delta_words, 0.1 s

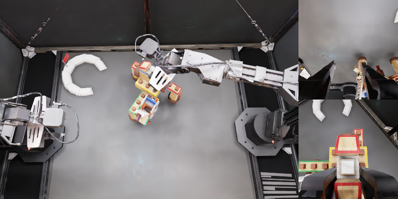R 12 704 323, -44 86 26, 55 3 83, 31. L -290 691 135, 42 91 1, -1 -1 100, 45. Camera 925, -1 95 31, 100 1 0

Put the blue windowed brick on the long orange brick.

R right 3 up 43 tipaway 1 cw 7 tipleft 2 close 31 L right 0 tipaway 0 open 1
